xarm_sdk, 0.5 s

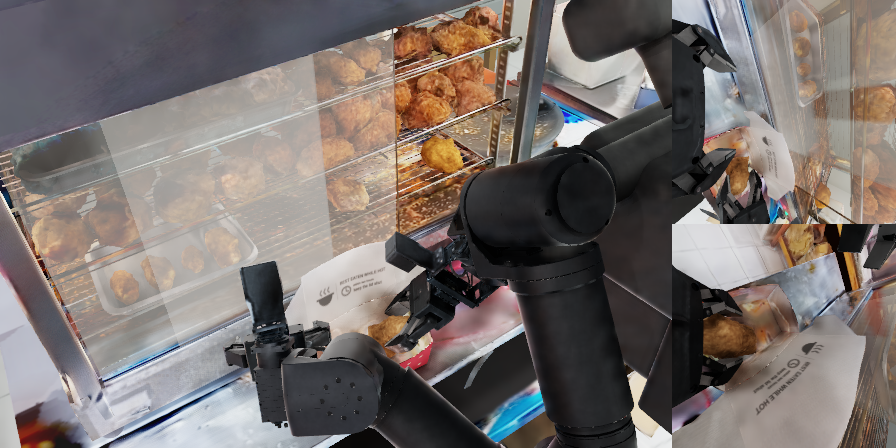R 246 233 59, 37 53 -76, 82 -58 0, 67. L 257 432 168, 76 -31 -58, -36 -93 2, 107. Camera -325 627 851, 69 -37 -62, -52 -85 -7
right.set_servo_cartesian([246.1, 233.1, 58.7, -180.0, -40.5, 54.7])
right.set_gripper_position(533)
left.set_servo_cartesian([257.0, 432.1, 167.6, 177.8, -54.8, -19.4])
left.set_gripper_position(850)

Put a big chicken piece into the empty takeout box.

right.set_servo_cartesian([246.2, 233.3, 58.5, -179.9, -39.8, 54.7])
right.set_gripper_position(675)
